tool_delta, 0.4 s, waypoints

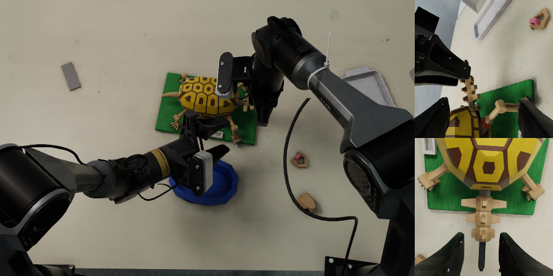R 98 772 352, 0 100 2, 12 -2 99, 32. L 19 766 267, 81 33 49, 1 82 -57, 59. Camera 865, -1 94 33, 100 1 0

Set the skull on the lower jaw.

R499500489499501500501 L500500500500500500501
